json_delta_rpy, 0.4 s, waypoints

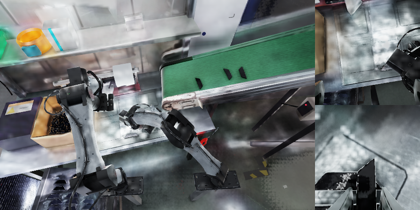R 320 56 25, 40 -47 -79, -74 -67 3, 31. L 270 279 311, 46 2 -89, 3 -100 -1, 98. Camera -150 43 917, 55 -1 -83, -5 -100 -2

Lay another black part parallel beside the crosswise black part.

{"right": {"position": {"x": 0.0, "y": 0.0, "z": 40.0}, "rotation": {"roll": 0.0, "pitch": -0.2, "yaw": 0.0}, "grip": 0.29}, "left": {"position": {"x": 0.0, "y": 0.0, "z": 0.1}}}
